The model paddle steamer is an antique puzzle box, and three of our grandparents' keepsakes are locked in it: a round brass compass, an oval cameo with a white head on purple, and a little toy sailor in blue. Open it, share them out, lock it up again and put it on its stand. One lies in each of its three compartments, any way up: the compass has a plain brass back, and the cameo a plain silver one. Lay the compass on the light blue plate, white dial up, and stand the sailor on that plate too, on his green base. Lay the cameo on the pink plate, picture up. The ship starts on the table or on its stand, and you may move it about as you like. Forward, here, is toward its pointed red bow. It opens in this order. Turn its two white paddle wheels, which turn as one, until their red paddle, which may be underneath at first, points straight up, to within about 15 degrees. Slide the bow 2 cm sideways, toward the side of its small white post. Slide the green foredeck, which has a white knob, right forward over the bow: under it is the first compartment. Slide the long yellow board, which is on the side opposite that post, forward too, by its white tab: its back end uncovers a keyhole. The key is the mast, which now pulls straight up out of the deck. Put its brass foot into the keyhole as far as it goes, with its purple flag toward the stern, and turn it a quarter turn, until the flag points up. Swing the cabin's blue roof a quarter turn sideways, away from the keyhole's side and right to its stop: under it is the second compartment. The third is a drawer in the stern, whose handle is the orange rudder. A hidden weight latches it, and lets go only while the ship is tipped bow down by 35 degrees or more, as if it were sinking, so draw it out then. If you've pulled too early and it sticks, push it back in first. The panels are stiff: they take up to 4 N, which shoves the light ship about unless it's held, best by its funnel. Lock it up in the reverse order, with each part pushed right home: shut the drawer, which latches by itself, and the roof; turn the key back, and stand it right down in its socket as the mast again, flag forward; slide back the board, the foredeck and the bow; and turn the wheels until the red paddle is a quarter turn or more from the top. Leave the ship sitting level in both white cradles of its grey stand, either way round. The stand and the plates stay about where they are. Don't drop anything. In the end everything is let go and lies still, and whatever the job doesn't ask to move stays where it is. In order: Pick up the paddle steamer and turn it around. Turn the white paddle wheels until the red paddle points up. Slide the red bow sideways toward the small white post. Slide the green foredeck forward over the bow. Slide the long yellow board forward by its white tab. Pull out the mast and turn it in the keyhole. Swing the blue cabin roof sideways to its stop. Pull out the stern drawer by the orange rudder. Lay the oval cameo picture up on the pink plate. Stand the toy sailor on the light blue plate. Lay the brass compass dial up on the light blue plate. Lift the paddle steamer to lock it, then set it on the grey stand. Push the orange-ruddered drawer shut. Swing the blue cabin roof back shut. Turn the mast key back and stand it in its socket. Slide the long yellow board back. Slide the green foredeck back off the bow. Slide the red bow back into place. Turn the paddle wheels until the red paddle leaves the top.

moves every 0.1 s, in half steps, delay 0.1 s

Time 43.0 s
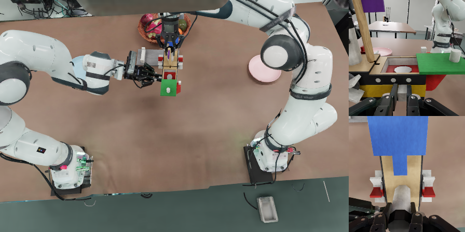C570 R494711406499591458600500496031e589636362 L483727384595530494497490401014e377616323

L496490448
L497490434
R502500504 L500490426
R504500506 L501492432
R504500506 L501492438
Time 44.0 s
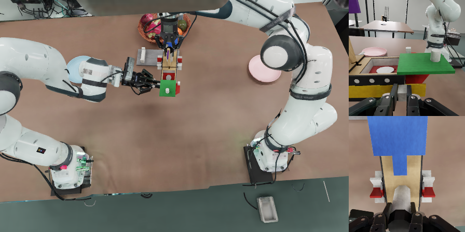C570 R493710404498590457600500496031e589636362 L481725373595530494497489401014e375613315

R505502510 L504500450
R505502512 L504502450
R507504515 L504504452
R507504517 L504504454
R507504517 L503506456
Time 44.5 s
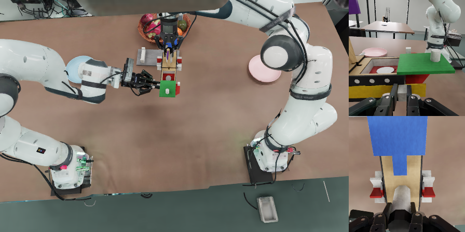C570 R493710404498590457600500497031e589636362 L481724372595530495498489401014e375613313

R509504519 L505506456
R509504519 L505506458
R509504519 L505506458
R509504519 L505506458
R509504519 L505506458
R509504519 L507506468502504500540
R509504519 L506506480500504500540
R509504519 L507506491500502502540
R507504513 L508506507498502502532
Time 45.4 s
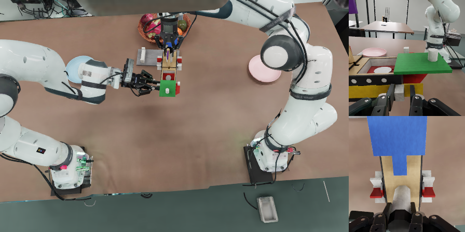C570 R493710405498590457600500495031e589636362 L482724371595530494497489401036e375613313

R504504506 L485498515498502502520
R502504496 L462492519498500502508
R503506492 L436480525498500502500
R503506490 L414468527498500504500
R503506490 L428458516505504510500
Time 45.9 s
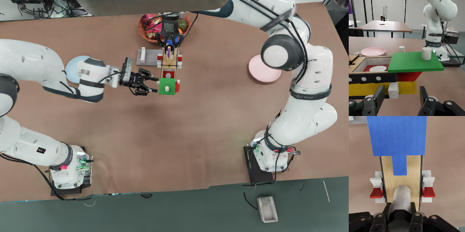C570 R493710407496591458600501494031e590636362 L477723373595531492495491401056e373612311

R505506492 L452454504513508519500
R506504494500496498490 L479448492522514528500
R506504496502494498490 L495448490527516534500
R508502499504492498490 L505450492531518537500
R508502499508488501490 L510450497533518537500
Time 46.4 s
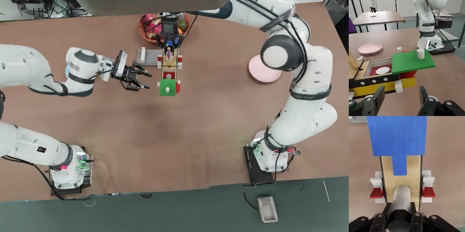C570 R494710406499591459600500496031e589636362 L471715372588547488484504401056e370609300

R510500499510484501490 L512454503533518537500
R510498499512482503490 L513456509533516537500
R512496499514482503490 L515458513533516537488
R512494501516482503490 L517460513533516535488
R512492501514484503490 L519460516533516535489
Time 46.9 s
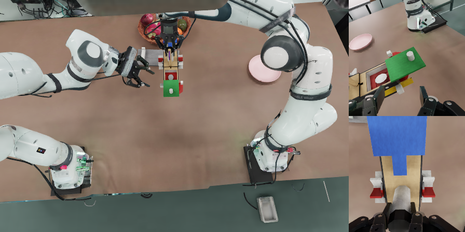C570 R494711406503593464600499504031e589635361 L473707371572569489466521408046e368609290

R510492501512488505490 L519462516534516533500
R508494501508490505490 L521462520534516533500
R508496503506492504490 L523462520534516533500
R508498505506494504490 L522464524534516533500
R506498506506496504490 L524464526534518533500
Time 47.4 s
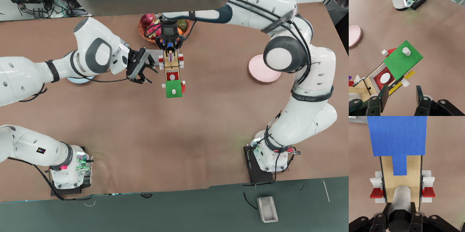C570 R495711405503594467600499508031e590633359 L477702371552585498446531421045e369609286

R508496507 L524466530534518531500
R510496505 L526468532534518531500
R510496505 L528470532532516531500
R506498502 L532474533530518532500
L536478533528518532500
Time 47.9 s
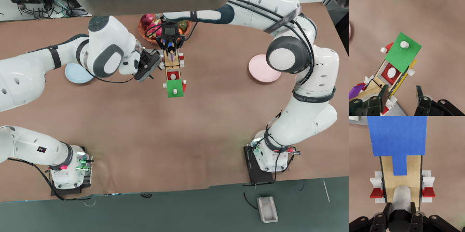C570 R496710406503595469600500510031e591631358 L479696374533593515428535440045e372609286

R496502500 L537480537528518532500
R494502500 L541482539528518530500
R494500500 L543482540526518530500
R494500500 L545484542526518530500
R494500500 L545484542526518530500
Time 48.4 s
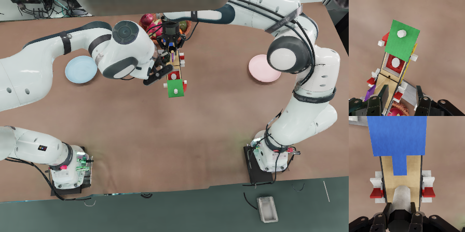C570 R496710406503595470600500510031e591631357 L484692377514593534413528459045e375610291

R494500500 L547486544526518530500
R494500500 L549488544526518530500
R494500500 L551492544526518530500
R494500500 L553496540524518526500
R494500500 L548502532515512519500
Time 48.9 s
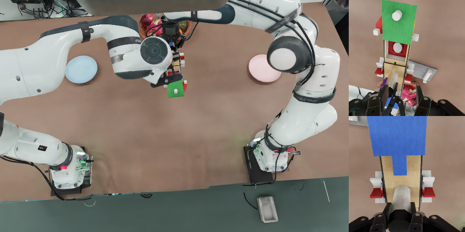C570 R496710406503595470600500510031e591631357 L489688383500584554403514478045e380611301

R494500500 L542504527511510515500
R494500500 L536504527509506513500
R494500500 L534504529509506511500
R494500500 L532504525509506511500
R494500500 L528506522506504506500
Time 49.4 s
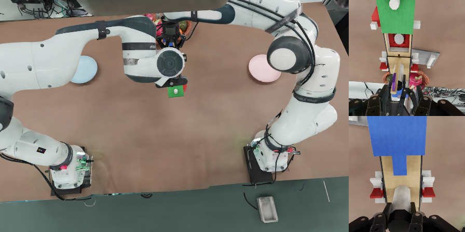C570 R496710406503595470600500510031e591631357 L493687386495578563401504487045e384613309

R494500500 L526508522507502509500
R496500500 L526508524507502509500
L523510520506502506500
L521512516
L517512517
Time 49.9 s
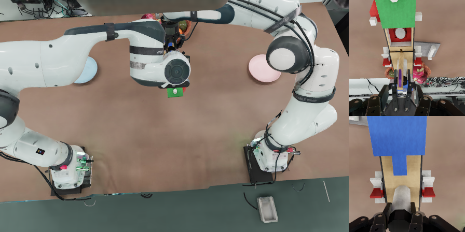C570 R496710406502595469600501509031e591631358 L495687387493574567400499491045e386615312

L513510517
L511508517496496498500
L511510513496496498500
L509510509
L508508503
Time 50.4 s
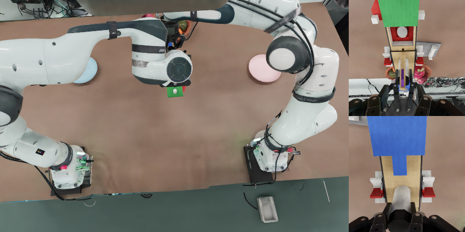C570 R496710406502595469600501509031e591631358 L496688390493574566401499490045e387616314

L504502498
L500496498
L496492498
L494494500
L494496500
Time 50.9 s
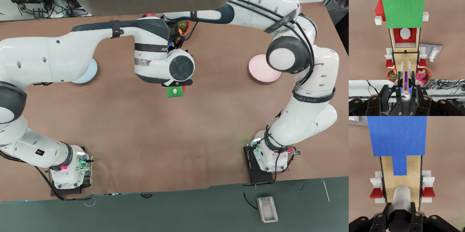C570 R496710406502595469600501509031e591631358 L498689390493575566401500489045e388617316

L494496500
L494496500
L494496500
L494496500
L494496500
L494498500
L494500500
L494502500
L496504500
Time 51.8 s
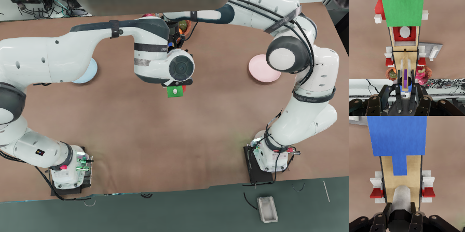C570 R496710406502595469600501509031e591631358 L497688389493575566401500489045e388617315

L496502500
hold
hold
hold
hold
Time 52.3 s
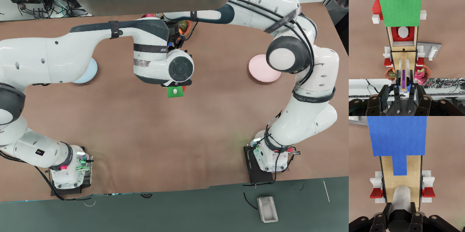C570 R496710406502595469600501509031e591631358 L496688390492574566401499489045e388617315

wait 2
L502508504
L501516510
L500532526500500498500
L501548540502502498500
L502560552
L506568557502502498500
L510562547
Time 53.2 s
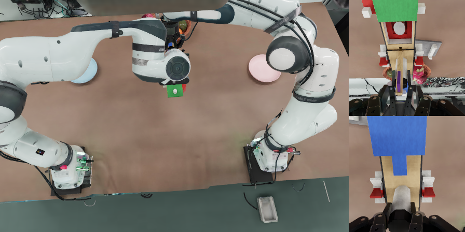C570 R496710406502595469600501509031e591631358 L494694396492573568401499489045e387617317

L515554535500500496500
L518536522
L519522512
L520512506
L520508504
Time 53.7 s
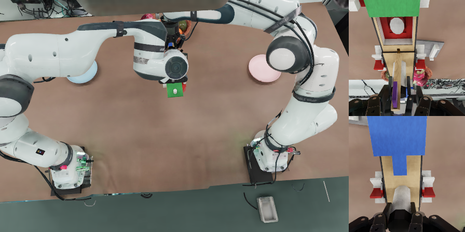C570 R496710406502595469600501509031e591631358 L493700400492573568401499489045e388619320

L518508503
L518510503
L516510501498502498460
L514506501498502500460
L510502501498500500460
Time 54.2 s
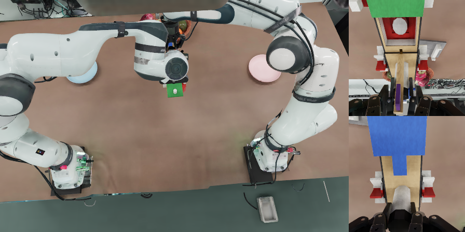C570 R496710406502595469600501509031e591631358 L495701400494573568401501490030e389619321

L506498500500500500471
L500496500500500500486
L498496500502500502488
L496496500502500502488
L496496500502500502488
L496496500
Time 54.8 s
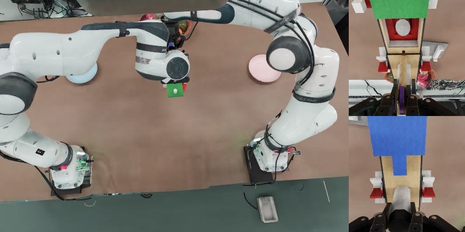C570 R496710406503595469600500509031e591631358 L496701401494573568400501490013e389620322

L496496500
L496496500
L496498500
L496488500
L496478500
L496454500
